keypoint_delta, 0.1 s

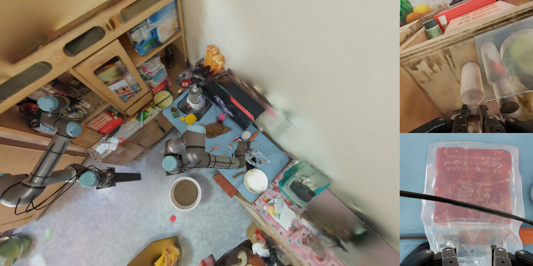R 398 1367 209, 3 100 3, 66 -4 75, 40. L -871 996 518, -21 84 50, -92 0 -38, 18. Camera 1425, 0 96 26, 100 0 0

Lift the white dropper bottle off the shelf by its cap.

R501494500526499530474502470 L500500500517500507483500493
